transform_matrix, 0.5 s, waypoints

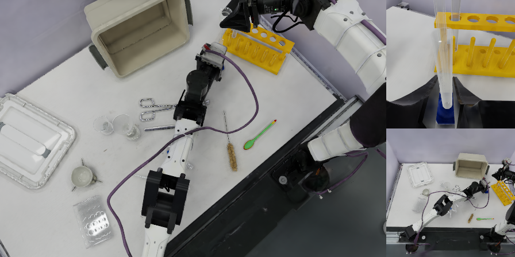R 430 -328 249, 70 62 -35, -66 75 2, 33. L 427 -324 81, 44 -90 -3, -90 -44 1, 15. Camera 149 5 791, 19 -15 -97, -64 -77 -1
right matrix: -0.273 -0.656 0.704 0.430 -0.215 0.754 0.620 -0.328 -0.938 0.018 -0.347 0.249; gripper: 0.033
left matrix: 0.017 -0.900 0.436 0.427 -0.021 -0.436 -0.900 -0.324 1.000 0.006 -0.027 0.081; gripper: 0.015

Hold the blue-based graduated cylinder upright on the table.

right matrix: -0.233 -0.656 0.717 0.432 -0.226 0.754 0.617 -0.328 -0.946 -0.018 -0.324 0.190; gripper: 0.017
left gripper: 0.000
